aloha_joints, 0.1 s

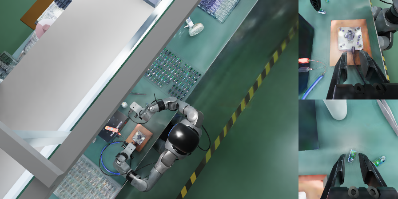R joints -57 -9 40 11 111 36 -91, 311 9 28, 41 -2 -91, -3 -100 0, 25. L joints -8 86 -15 3 -38 -12 -79, 199 204 67, -3 -71 -70, -100 3 1, 22. Camera 164 82 1460, 9 -12 -99, -80 -60 0
[-0.137, 1.497, -0.267, 0.051, -0.658, -0.217, -1.386, 0.26, -1.000, -0.149, 0.704, 0.188, 1.937, 0.625, -1.592, 0.31]

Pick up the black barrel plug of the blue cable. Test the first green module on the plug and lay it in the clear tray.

[-0.149, 1.459, -0.295, 0.046, -0.614, -0.222, -1.369, 0.27, -0.984, -0.155, 0.716, 0.182, 1.924, 0.634, -1.566, 0.31]
